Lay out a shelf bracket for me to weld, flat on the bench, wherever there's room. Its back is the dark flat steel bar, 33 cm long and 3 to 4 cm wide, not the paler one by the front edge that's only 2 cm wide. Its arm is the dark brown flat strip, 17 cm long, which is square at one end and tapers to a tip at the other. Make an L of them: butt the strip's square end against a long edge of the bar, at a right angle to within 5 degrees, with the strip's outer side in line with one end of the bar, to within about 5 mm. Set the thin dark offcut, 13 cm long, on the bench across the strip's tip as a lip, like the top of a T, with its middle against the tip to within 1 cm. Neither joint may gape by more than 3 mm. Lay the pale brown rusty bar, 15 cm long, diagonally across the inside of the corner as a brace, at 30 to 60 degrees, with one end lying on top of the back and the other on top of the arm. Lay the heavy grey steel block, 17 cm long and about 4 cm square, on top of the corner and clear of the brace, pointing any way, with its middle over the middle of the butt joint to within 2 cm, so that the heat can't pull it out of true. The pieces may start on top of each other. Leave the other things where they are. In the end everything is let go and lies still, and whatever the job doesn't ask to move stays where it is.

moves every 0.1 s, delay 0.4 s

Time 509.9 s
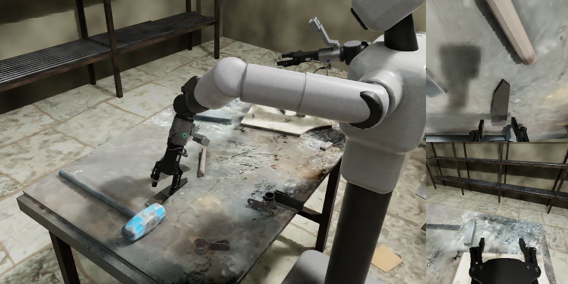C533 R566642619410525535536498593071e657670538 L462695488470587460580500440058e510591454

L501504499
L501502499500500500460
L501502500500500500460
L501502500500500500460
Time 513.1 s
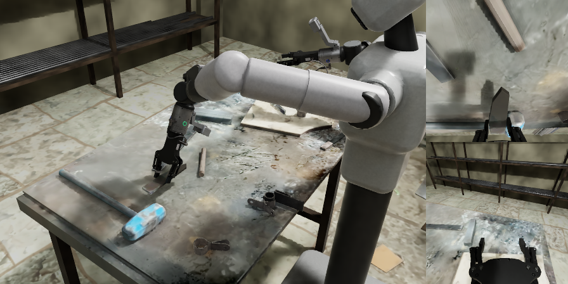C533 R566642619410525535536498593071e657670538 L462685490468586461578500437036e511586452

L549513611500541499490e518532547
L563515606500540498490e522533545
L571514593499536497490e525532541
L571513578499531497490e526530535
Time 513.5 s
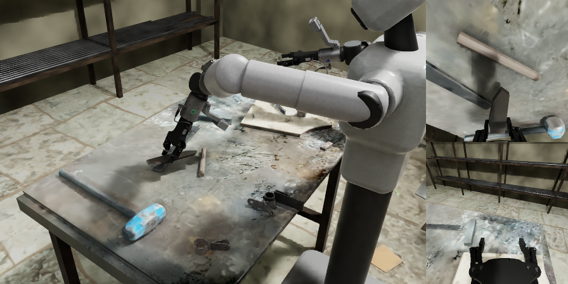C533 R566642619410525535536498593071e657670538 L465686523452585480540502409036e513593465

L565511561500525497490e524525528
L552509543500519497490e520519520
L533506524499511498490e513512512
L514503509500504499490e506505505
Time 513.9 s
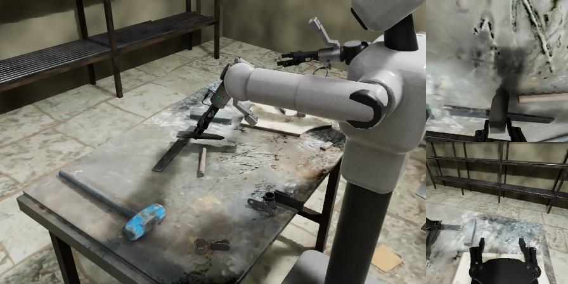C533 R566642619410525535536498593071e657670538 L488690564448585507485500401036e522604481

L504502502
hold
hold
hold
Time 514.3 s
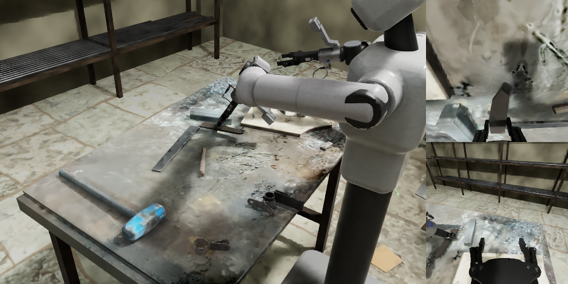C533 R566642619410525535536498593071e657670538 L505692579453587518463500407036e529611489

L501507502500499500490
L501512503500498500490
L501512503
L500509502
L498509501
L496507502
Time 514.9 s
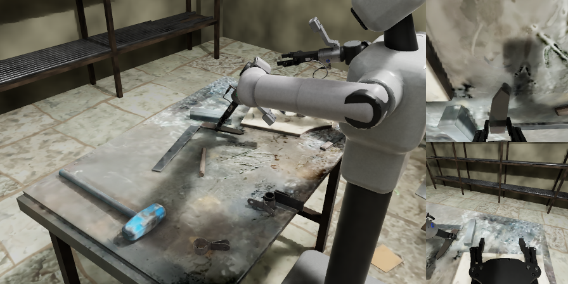C533 R566642619410525535536498593071e657670538 L506694580453586518463500407036e529612489

L494504503
L492501504
L492501503
L496502502
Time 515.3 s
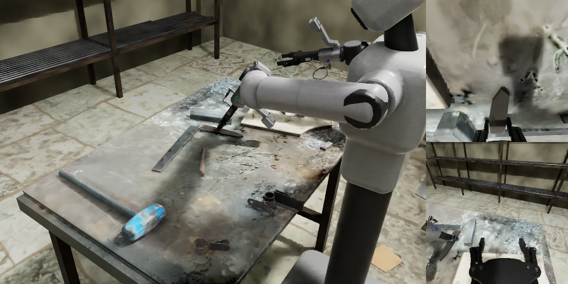C533 R566642619410525535536498593071e657670538 L505697580453586518464500407036e532614491

L499502500
L501501500500499500514
L501501500500499500513
L501501500500500500511
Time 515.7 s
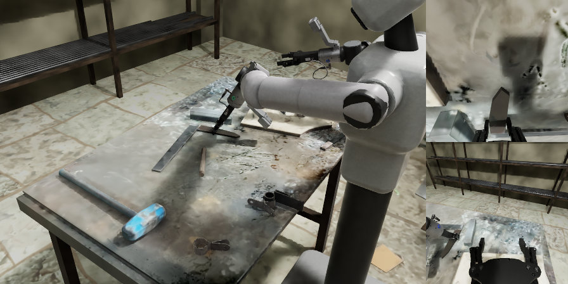C533 R566642619410525535536498593071e657670538 L502698582453587518464500407036e533615492

hold
hold
hold
hold
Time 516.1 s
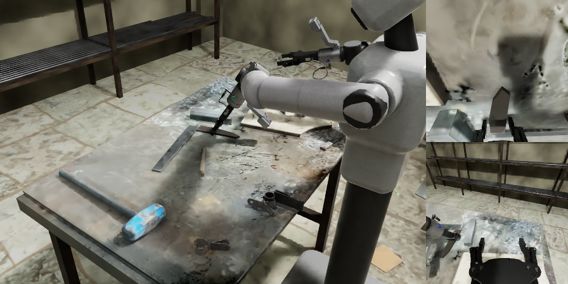C533 R566642619410525535536498593071e657670538 L502698582453586518465500406047e533615493

L500496500
L500490500
L500485501500500500490
L499483501500500500490
L499483501500500500493
L499483501
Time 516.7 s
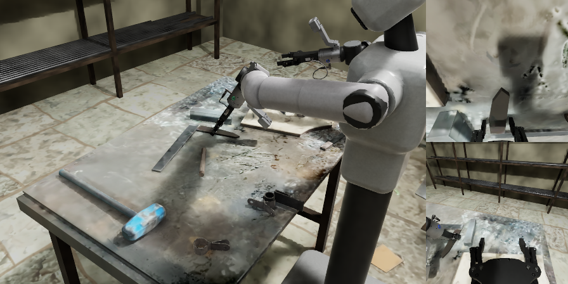C533 R566642619410525535536498593071e657670538 L502697582453586518465500406048e533614492

L499483501e496485500
L499489501e498487501
L496493501
L499498501
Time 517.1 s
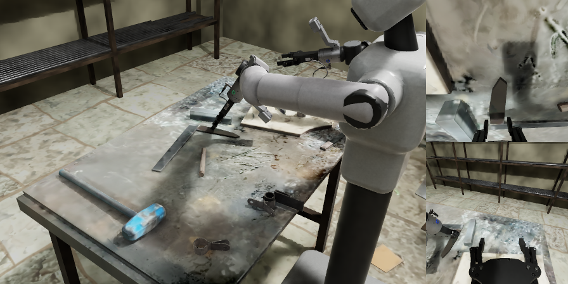C533 R566642619410525535536498593071e657670538 L502692582453587517465499406039e532611492

hold
hold
hold
hold
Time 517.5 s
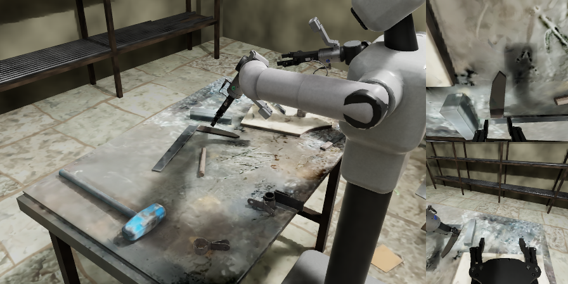C533 R566642619410525535536498593071e657670538 L502688582453587517465499406039e531608492

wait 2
Le499499499
L501501499502498498500e498499498
L502501499503496496500e496497496
L501501498504495494500e495496495
L502501499506493492500e493494494
L501501497506491491500e492493492
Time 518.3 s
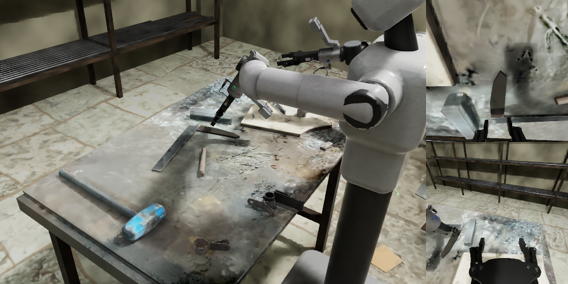C533 R566642619410525535536498593071e657670538 L502688582454587518465501406039e531608492

L500499496507490491500e491492491
L499498496508487490500e490490489
L497497494508485489500e490489489
L495496493509484489500e489489487
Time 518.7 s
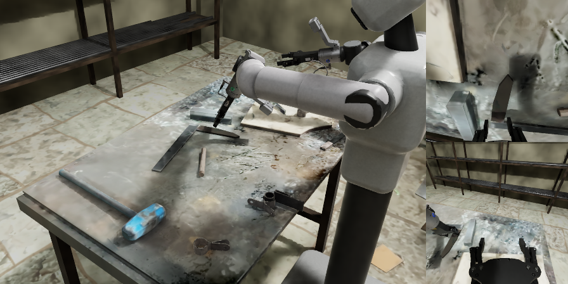C533 R566642619410525535536498593071e657670538 L504689582461590520475511404039e529606490

L492495491508482489500e489488486
L489495488507480488500e489488486
L487494487508478489500e489487484
L484494483507477490500e489486483
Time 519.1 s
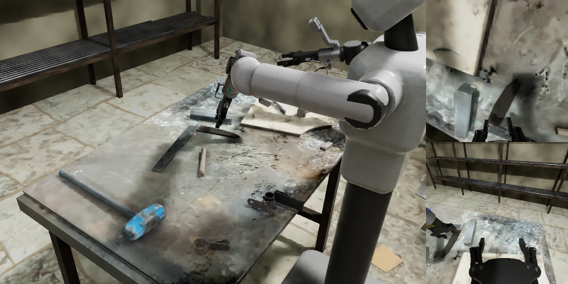C533 R566642619410525535536498593071e657670538 L505688581472593525498525403039e525602486

L483495479505476490500e490486483
L481495475503475490500e491487482
L481496471502475491500e491487482
L483497469501475492500e492487481
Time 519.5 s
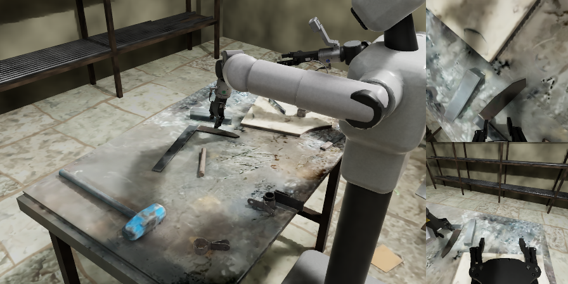C533 R566642619410525535536498593071e657670538 L501686576481594529533534412039e520597480

L484498465499475492500e493488481
L487499463498476491500e494488482
L489500462498477492500e494488482
L491501461496478493500e495489482
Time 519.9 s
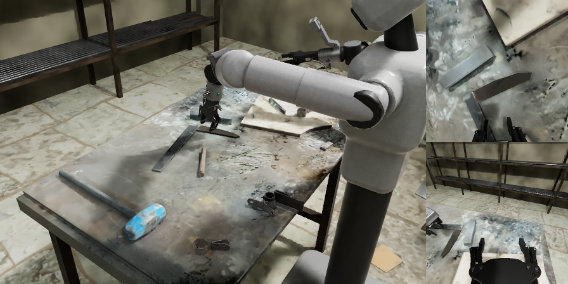C533 R566642619410525535536498593071e657670538 L495685566485595527567530432039e517592473

L495501462495480493500e496491484
L499501465495482493500e497492485
L501500466495485493500e497492486
L502500469495487494500e498493487
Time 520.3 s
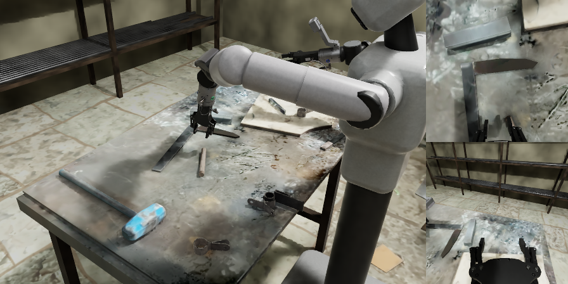C533 R566642619410525535536498593071e657670538 L490685551489597519590518460039e514587466

L502500474496489495500e498495489
L504500480497491496500e499496491
L503500485497494497500e499497494
L502500491498497498500e500498497
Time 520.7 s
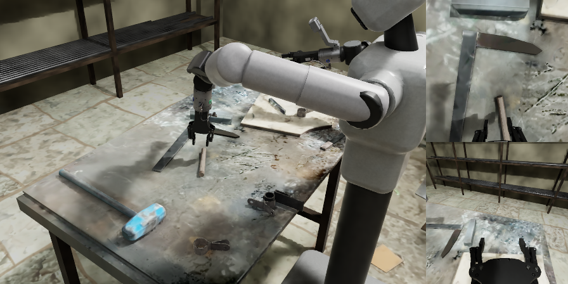C533 R566642619410525535536498593071e657670538 L490685537496599510598506484039e513584460

L501500496e500499498
hold
hold
hold
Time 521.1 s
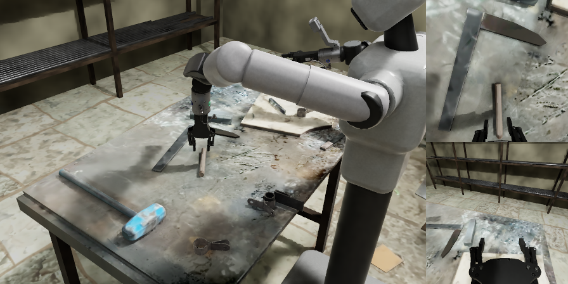C533 R566642619410525535536498593071e657670538 L491685530500600505600500495039e512583457

hold
L501506500
L501512501
L503516501
L503511501
L502511500
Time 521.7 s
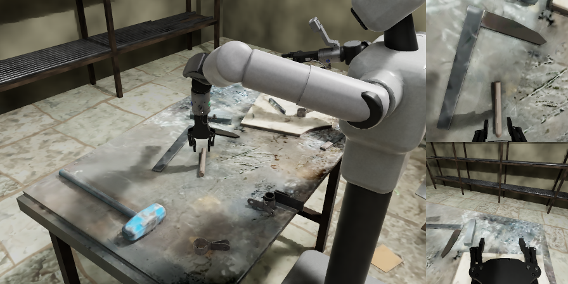C533 R566642619410525535536498593071e657670538 L491685529500600505600500496039e512583457

L501514501
L502516501
L502511500
L502511500
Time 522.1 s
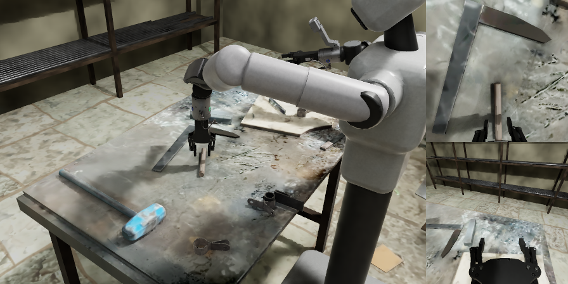C533 R566642619410525535536498593071e657670538 L491690529500600505600500496039e512585458

L501512500
L502511500
L501508500
L501507500
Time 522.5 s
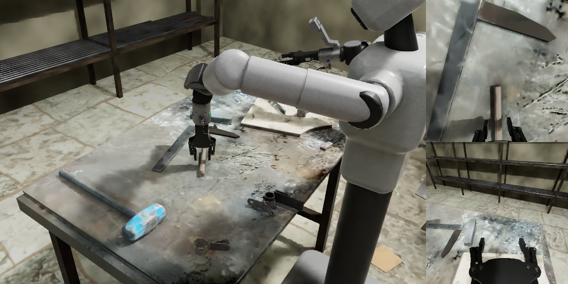C533 R566642619410525535536498593071e657670538 L491694529500600505600500496039e512588459

L501506500
L501504500
L500502500500500500462
L500502500500500500462
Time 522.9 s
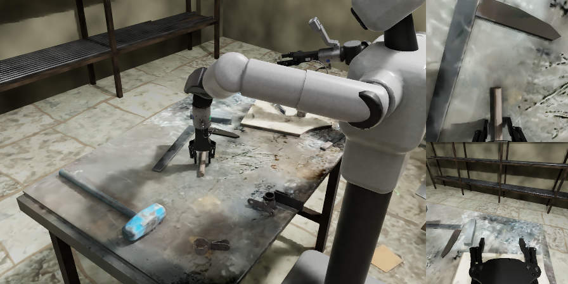C533 R566642619410525535536498593071e657670538 L492698529500600505600500496039e512590460

L501502500500500500475
L501501500500500500484
L501501500500500500484
L501501500500500500484
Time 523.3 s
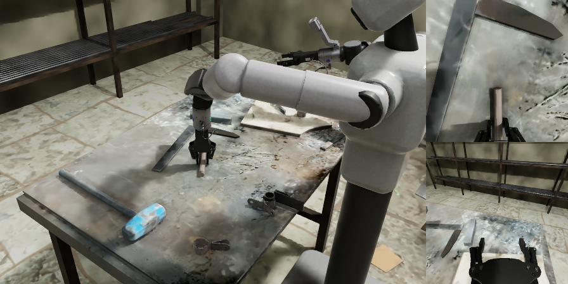C533 R566642619410525535536498593071e657670538 L492699529500600505600500496022e512590460

L501497500
L501493500
L501487500
L498483501
L498481502
L499481502
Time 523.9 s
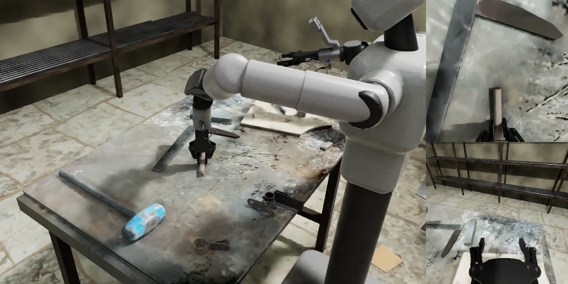C533 R566642619410525535536498593071e657670538 L492698529500600505600500496018e512590460

L499484502
L498490502
L498495501
L499496501
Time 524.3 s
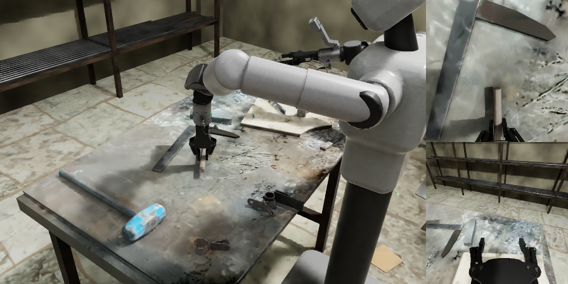C533 R566642619410525535536498593071e657670538 L492694529500600504600500496018e512587459

L499497501
L498497502
L498496502
L499497501
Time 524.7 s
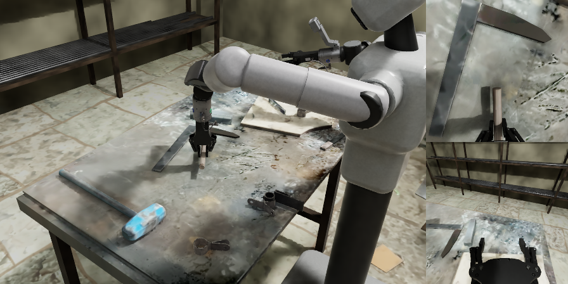C533 R566642619410525535536498593071e657670538 L492691529501600504600500496018e512586458

hold
hold
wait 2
L498500504501501500490e500500502
L493499515504504502490e501502505
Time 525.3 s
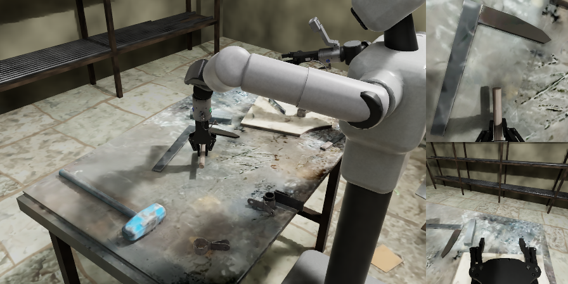C533 R566642619410525535536498593071e657670538 L492690529500600505600500496018e512585458

L487499530508508505490e502505511
L486498543510513506490e503509516
L487497551511517506490e505512521
L489496555511521507490e506513523
L493496554510524508490e508515525
L500497550508527508490e509516526
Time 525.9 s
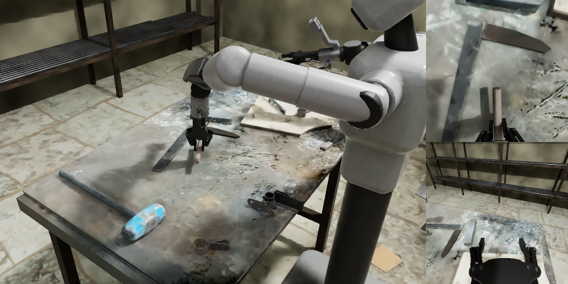C533 R566642619410525535536498593071e657670538 L488689538496599513599505487018e513586461

L505500543504528508490e511517526
L508503533500528508490e512518526
L509506524498528507490e513518524
L509509514495525506490e512516521
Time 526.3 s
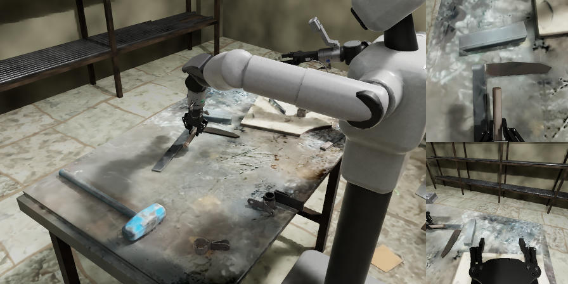C533 R566642619410525535536498593071e657670538 L484687560493595530588520457018e515591470

L507510506494521506490e512515518
L506509502494518505490e510512514
L503508498494513504490e508509510
L502506499496507503490e505506506
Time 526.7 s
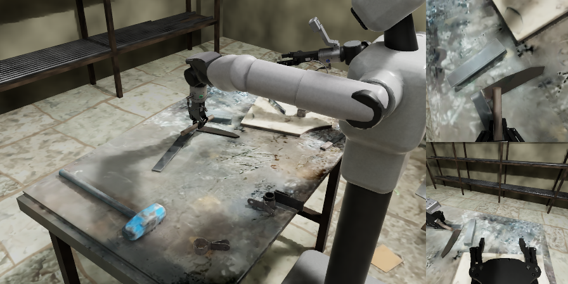C533 R566642619410525535536498593071e657670538 L487687572496595532560528425018e520598479

L502503500499503501490e502503502
L502502500
hold
hold
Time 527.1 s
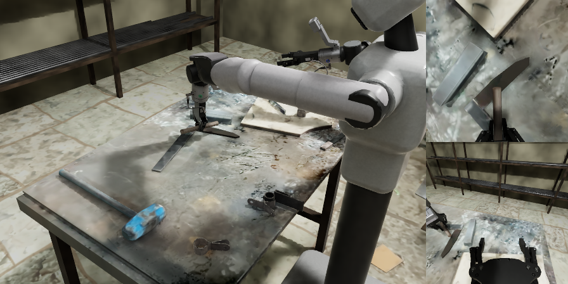C533 R566642619410525535536498593071e657670538 L488690572495597525539525411018e524602484

hold
L500507500
L500513500
L500512500
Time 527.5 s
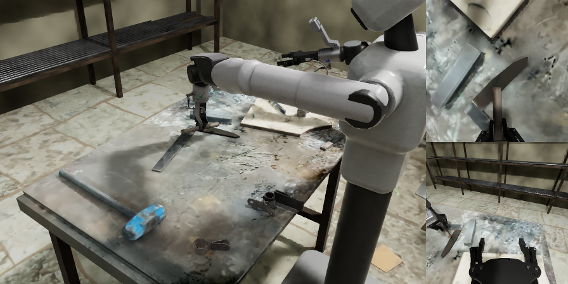C533 R566642619410525535536498593071e657670538 L488691572495597525537525411018e524603485

L500509500
L500508500
L500508499
L500506499
L500504500
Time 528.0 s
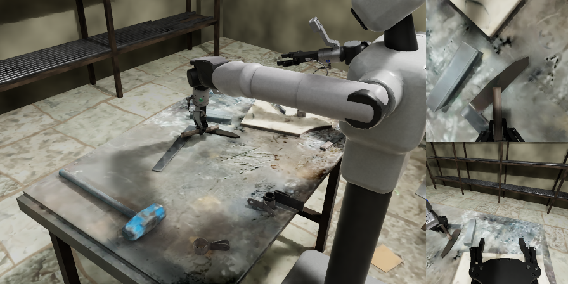C533 R566642619410525535536498593071e657670538 L489694573495597525537525411018e525605486

L500503500
L501503499499500500514
L501502499499500500514
L501502499500500500511
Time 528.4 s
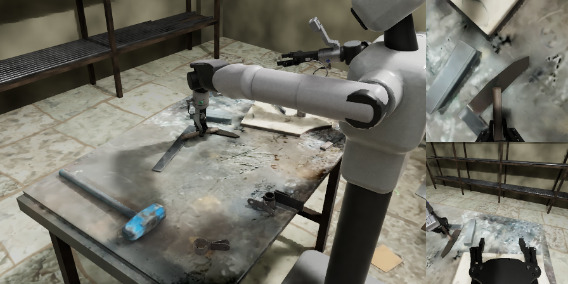C533 R566642619410525535536498593071e657670538 L488696573495597525537525411018e526606486

L500502499
L500501498
L500501499
L499500500
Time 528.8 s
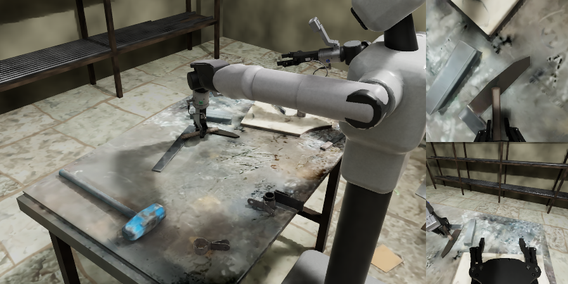C533 R566642619410525535536498593071e657670538 L489697573495597525538525411028e526607487

L499494500
L500488500
L500484500
L500488501
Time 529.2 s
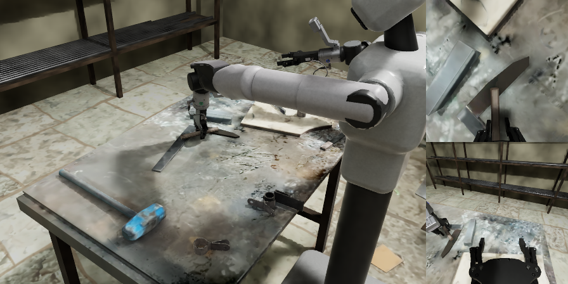C533 R566642619410525535536498593071e657670538 L489697572495597525538525411029e525606486

L501489501
L501487501e496497495
L500484501e496496495
L502487502
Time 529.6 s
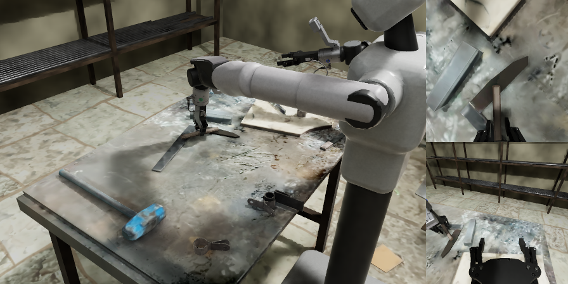C533 R566642619410525535536498593071e657670538 L488693572495597525537525411029e524604485

L501493501
L501498500
L501500500
hold
